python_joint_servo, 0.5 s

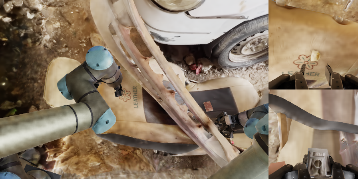R joints 57 -45 108 -131 -73 35, 508 -405 232, -14 46 -88, 94 33 2, 41. L joints 51 -81 121 -143 -87 24, 500 115 481, 21 -9 -97, 87 48 14, 42. Camera 140 -53 1259, 42 12 -90, 27 -96 0
right.servo_j([0.997, -0.792, 1.893, -2.282, -1.269, 0.602])
right.gripper.move(0.041)
left.servo_j([0.887, -1.410, 2.106, -2.496, -1.519, 0.417])
left.gripper.move(0.042)

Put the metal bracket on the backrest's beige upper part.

right.servo_j([0.997, -0.801, 1.894, -2.274, -1.269, 0.602])
right.gripper.move(0.001)
left.gripper.move(0.043)
